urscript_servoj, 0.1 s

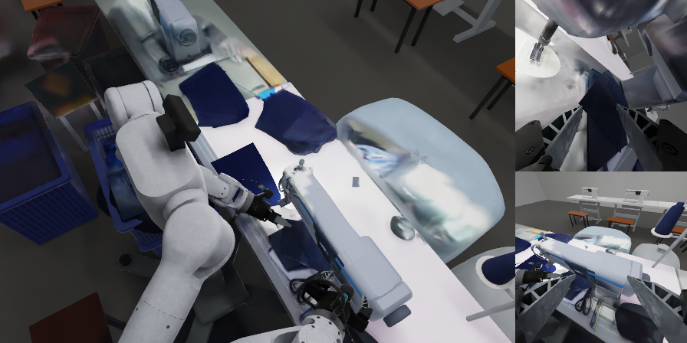R joints 14 57 -9 -128 54 32 50, 250 -400 347, 75 31 -59, 38 -92 0, 82. L joints 102 -68 -42 -99 -68 4 12, 294 -102 36, 59 -66 -46, -8 -62 78, 51. Camera -29 -472 1180, 26 45 -85, 87 -49 0
servoj([0.2359, 0.9931, -0.1502, -2.2340, 0.9412, 0.5566, 0.8783]) # right
rq_move(2) # right
servoj([1.7737, -1.1887, -0.7297, -1.7193, -1.1912, 0.0731, 0.2022]) # left
rq_move(96) # left

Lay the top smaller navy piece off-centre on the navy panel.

servoj([1.7967, -1.1890, -0.7591, -1.7300, -1.2144, 0.0705, 0.1588]) # left
rq_move(151) # left
